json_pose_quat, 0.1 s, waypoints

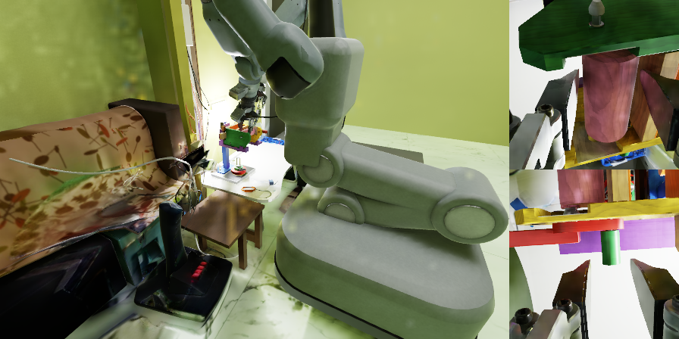R 311 -144 257, 2 25 -97, 100 -7 1, 26. L 298 -44 230, 27 -28 -92, 95 -5 29, 40. Camera -223 800 567, 44 -77 -46, -87 -49 -1
{"right": {"position": [0.311, -0.144, 0.257], "rotation": [0.083, -0.725, -0.677, -0.094], "gripper": 0.026}, "left": {"position": [0.298, -0.044, 0.230], "rotation": [0.197, 0.724, 0.661, 0.006], "gripper": 0.040}}

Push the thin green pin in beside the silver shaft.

{"right": {"rotation": [0.090, -0.725, -0.676, -0.094], "gripper": 0.027}, "left": {"position": [0.297, -0.041, 0.234], "rotation": [0.193, 0.725, 0.661, 0.008], "gripper": 0.038}}
